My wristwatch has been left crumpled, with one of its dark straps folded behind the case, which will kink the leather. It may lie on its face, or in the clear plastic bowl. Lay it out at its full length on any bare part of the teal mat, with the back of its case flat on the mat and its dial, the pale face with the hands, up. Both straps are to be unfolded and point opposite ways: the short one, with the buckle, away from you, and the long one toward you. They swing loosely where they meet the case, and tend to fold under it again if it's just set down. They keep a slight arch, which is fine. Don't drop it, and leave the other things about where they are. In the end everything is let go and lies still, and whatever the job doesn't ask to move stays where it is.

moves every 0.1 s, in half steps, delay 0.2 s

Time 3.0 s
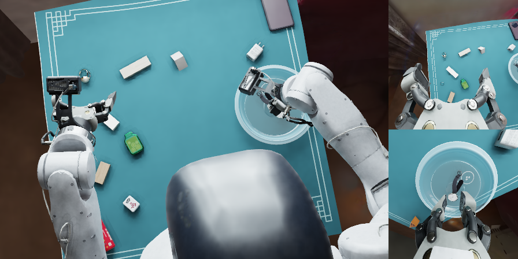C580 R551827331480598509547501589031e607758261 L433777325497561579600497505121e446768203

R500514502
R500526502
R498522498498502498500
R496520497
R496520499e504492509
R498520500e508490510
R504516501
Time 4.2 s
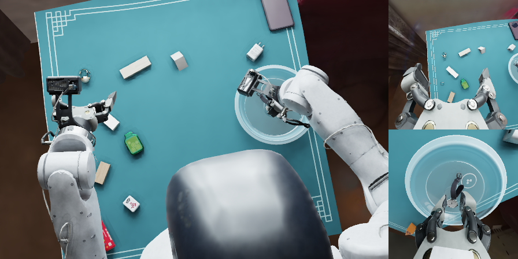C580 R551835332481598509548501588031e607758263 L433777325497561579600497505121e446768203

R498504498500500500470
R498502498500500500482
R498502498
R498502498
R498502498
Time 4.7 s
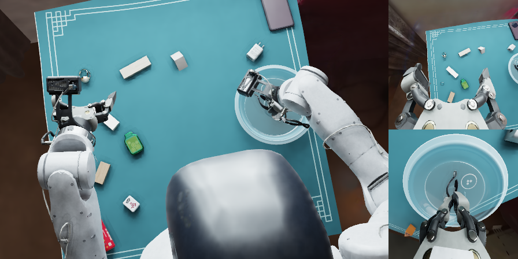C580 R551836332481598509548501588000e606758263 L433777325497561579600497505121e446768203

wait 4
R498494500499502496514
R496488499496502491508
R487486502495502485513
R481490503495502483507
R480494500495500483506e473492536
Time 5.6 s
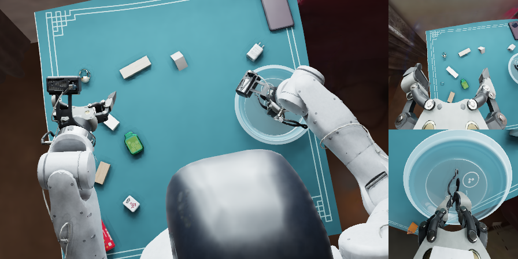C580 R551836331487599507549500587009e605758264 L433777325497561579600497505121e446768203

R484494501496500487500e483488536
R487496502497500485505
R488498500497502485505
R484498499498500489500
R491496503e495488519
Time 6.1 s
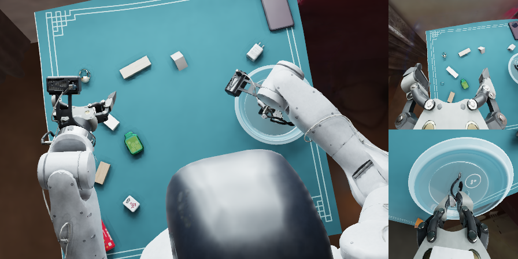C580 R548835330501600502551497586018e599757270 L433777325497561579600497505121e446768203

R497498504e505486515
R505496507
R505498505
R503498505
hold
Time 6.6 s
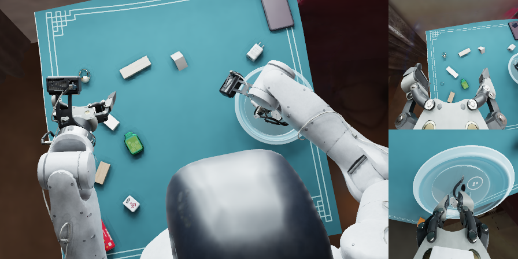C580 R546835329505600502550496586020e596756273 L433777325497561579600497505121e446768203

hold
hold
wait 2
R500508500
R502514500
R502512500
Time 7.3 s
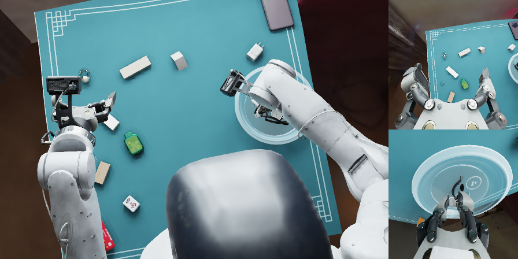C580 R547835330505600502550496586020e596756274 L433777325497561579600497505121e446768203

R498510500e504488513
R498514500e505486517
R506514503
R506508503
R500508500
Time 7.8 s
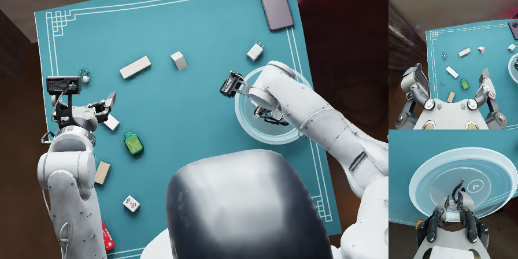C580 R547838330504600502550496586020e597755275 L433777325497561579600497505121e446768203

R498510502
R498508500500500500480e502490511
R498502498500500500480e504488511
R504498503500500498490
R502500500500500498495
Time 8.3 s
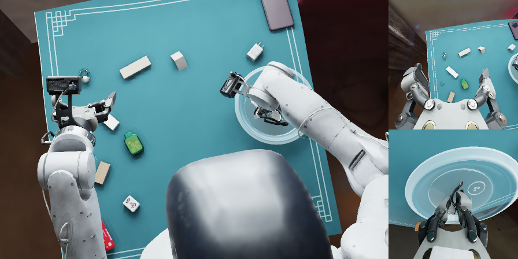C580 R547840330504600502550496586009e597754276 L433777325497561579600497505121e446768203

R500500500500500500495
R498500500500500500495
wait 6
R500494500499500506495
R500490500498500512495
R502478500496500524495
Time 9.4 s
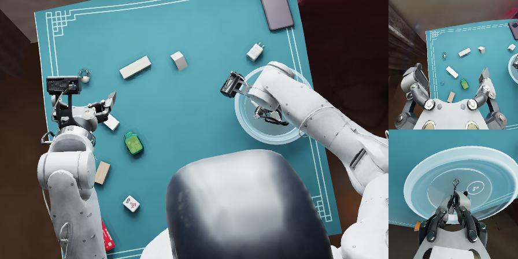C580 R547840330504600501550497586006e599753276 L433777325497561579600497505121e446768203

R504468499494502531495
R508456501494504533495
R510452502492504535495e557470490
R509446504491502537495e552468491
R515442509494502535495
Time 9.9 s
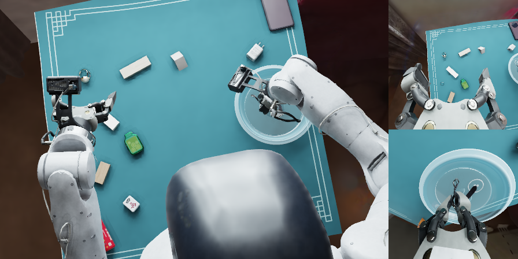C580 R545832329479598496550514586006e606750274 L433777325497561579600497505121e446768203

R509432508494506535495
R508426499492506535495
R503410496492506535495
R503400494492506535495
R494404487494506531495
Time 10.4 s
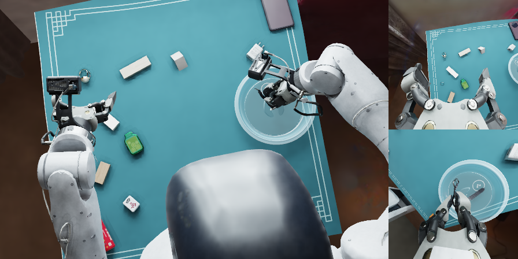C580 R545815329448585490544537582006e617744271 L433777325497561579600497505121e446768203

R487416479497508528495
R469450460496508520495
R460480450498508510495
R457492446497506506495
R457496446499506504495
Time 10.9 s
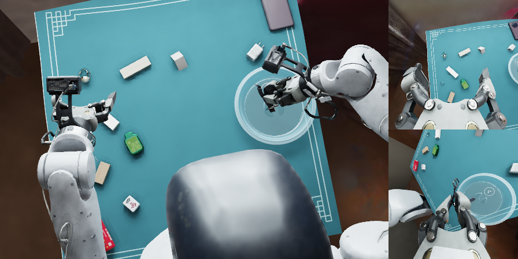C580 R538796323428569491539551577006e626739264 L433777325497561579600497505121e446768203

R455500445499508504495
R450502440497506506495
R467502458
R465502457498504502495
R456502451500508502495e498518475
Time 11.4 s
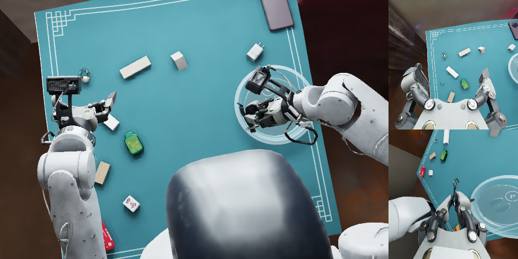C580 R528795312425566494542553574006e628739259 L433777325497561579600497505121e446768203

R446502438499506506495e495522473
R461500454497504506495
R463500457497504504495
R456502453499508504495
R444500437499506506495
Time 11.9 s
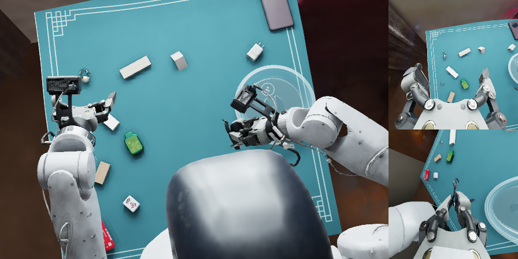C580 R518796302424565499545554571006e627743255 L433777325497561579600497505121e446768203

R463500455
R463506457497502504495
R457514456500506502495
R449516442497504504495
R456516449
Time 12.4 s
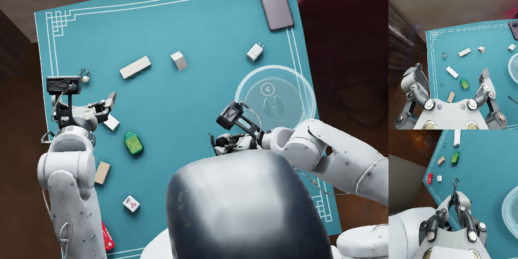C580 R508797292423563503548555568006e625747252 L433777325497561579600497505121e446768203

R466518461498502502495
R473518471e481524480
R478514476e485520481
R483512481
R488510486500502502495
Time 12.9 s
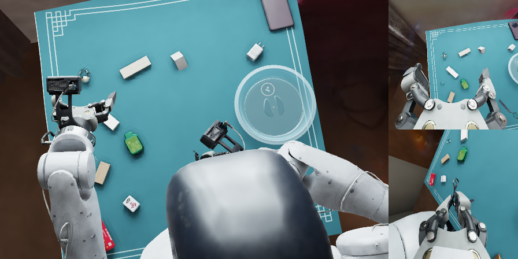C580 R499802282422562504549556567006e620753248 L433777325497561579600497505121e446768203

R492510488
R492510488
R492508490
R490508488
R492508490
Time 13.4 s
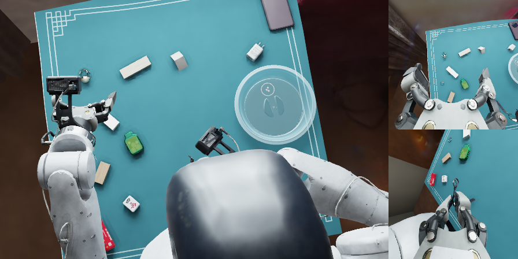C580 R497804280422562505549557566006e618755246 L433777325497561579600497505121e446768203

R497504493
hold
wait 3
R498504514501496504495
R495506528503490509495
R494512558502488511495
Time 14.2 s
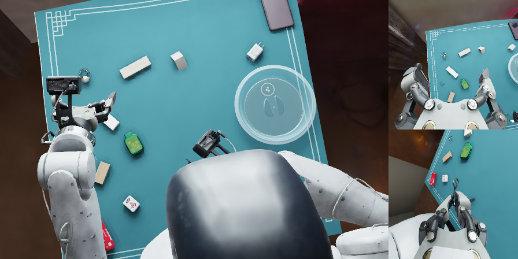C580 R495805278421561504548557567006e617756246 L433777325497561579600497505121e446768203

R491514574502488511495
R494510558503494507495
R490512555
R487518561502498502495
R491514551
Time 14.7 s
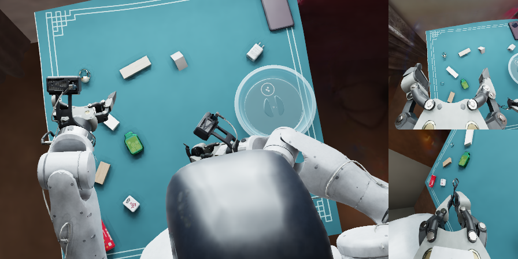C580 R494808289417555498538560571006e613758252 L433777325497561579600497505121e446768203

R489522549
R487534552
R492528543
R491532537
R489544541
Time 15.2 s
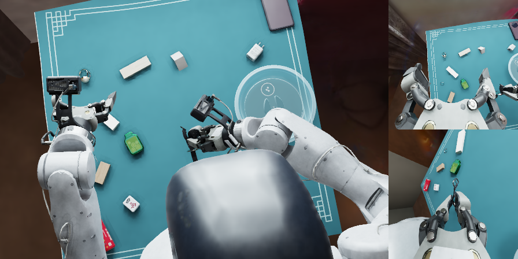C580 R492815302416555498537559571006e606761257 L433777325497561579600497505121e446768203

R492538533e461514511
R492536535e459512513
R488542545
R493536537
R489524537
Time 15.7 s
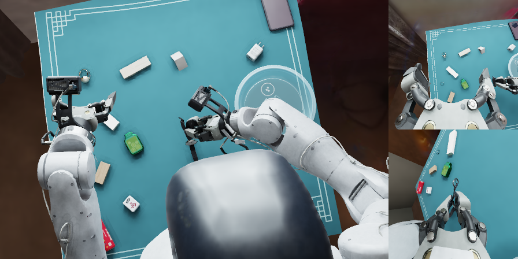C580 R490824310416555497536559572006e598763261 L433777325497561579600497505121e446768203

R489524541
R489526549
R488522545
R491512529
R492510523
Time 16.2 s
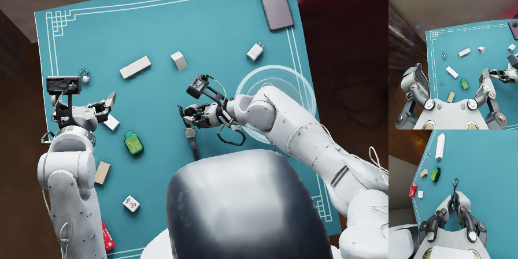C580 R489832320416555497537560571006e588763267 L433777325497561579600497505121e446768203

R492510521
R495512519
R495508517
R496506513
R494506513
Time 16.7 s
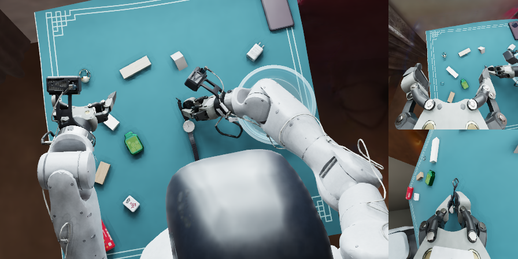C580 R488836325416555498537560571006e581762271 L433777325497561579600497505121e446768203

R494508511
R496508511
R496504509
R497500506
R498498502
